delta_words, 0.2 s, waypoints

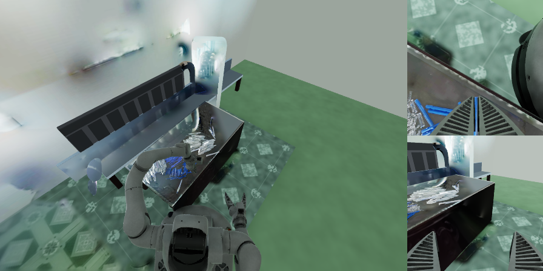R 242 1151 443, 4 38 93, 100 -1 -4, 119. L -41 1267 669, 22 98 -3, -11 0 -99, 4. Camera 1316, 2 76 64, 100 -2 0

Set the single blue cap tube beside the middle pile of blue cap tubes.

L down 1 away 4 ccw 9 close 4
